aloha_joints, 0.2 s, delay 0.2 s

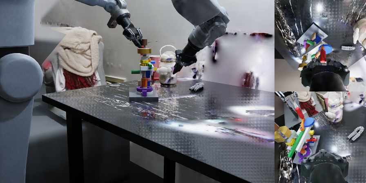R joints 7 56 -65 48 56 -20 -61, 619 -140 109, 8 69 -72, 88 -38 -28, 0. L joints -21 -51 80 -67 116 -10 -51, 604 47 199, 7 -70 -71, 99 12 -2, 22. Camera -278 -1018 304, 61 76 -22, 78 -62 0
[-0.373, -0.888, 1.403, -1.162, 2.033, -0.171, -0.894, 0.21, 0.114, 0.979, -1.134, 0.838, 0.986, -0.343, -1.061, 0.00]

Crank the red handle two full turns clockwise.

[-0.378, -0.893, 1.407, -1.155, 2.038, -0.177, -0.897, 0.36, 0.114, 0.979, -1.134, 0.838, 0.985, -0.343, -1.062, 0.00]
